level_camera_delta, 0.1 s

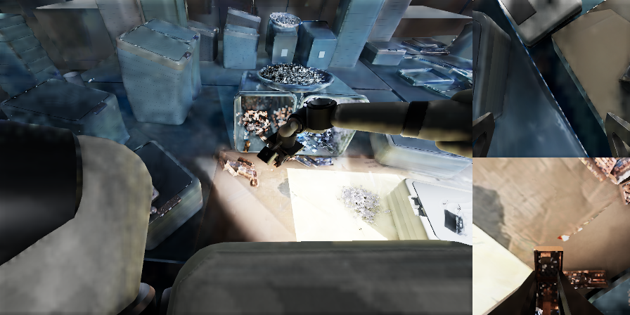R 151 471 421, 0 100 1, -67 -1 75, 16. L -420 230 125, 31 93 -21, -57 0 -82, 89. Base. Camera 531, -1 73 68, 100 1 0

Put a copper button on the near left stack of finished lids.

R477482490500496499496 L500500500500500500500 B500500500
